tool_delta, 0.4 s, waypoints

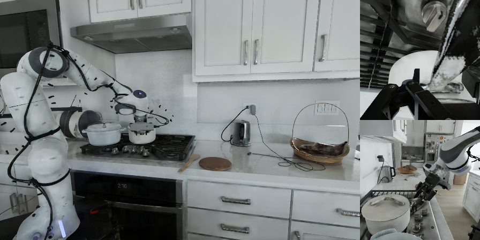R -263 257 1153, -14 78 62, -98 -2 -20, 58. Camera 398, 0 14 99, 100 1 0

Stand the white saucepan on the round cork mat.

R498497537502500500499
